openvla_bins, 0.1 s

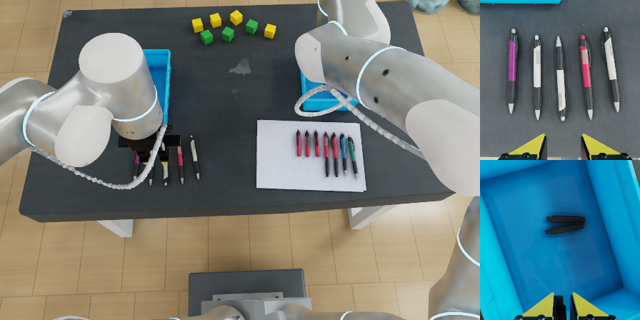R 249 -241 1036, 8 33 94, 95 27 -17, 9. L -204 1 894, -1 38 93, 100 -3 3, 23. Camera 967, 1 -38 -92

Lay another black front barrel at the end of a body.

123 149 120 130 129 117 0 128 128 128 128 128 128 69
